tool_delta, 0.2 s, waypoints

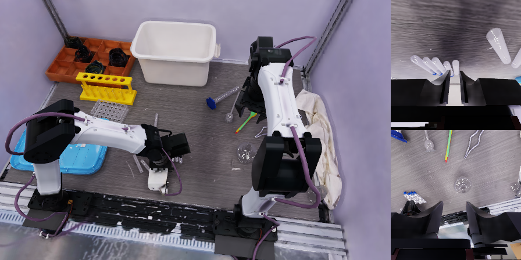R 174 623 446, 12 96 24, 89 0 -45, 51. L -114 807 416, 1 95 31, -100 1 0, 19. Camera 828, 0 85 53, 100 0 0

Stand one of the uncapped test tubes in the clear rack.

R500500500500500500499 L501509489498504499501
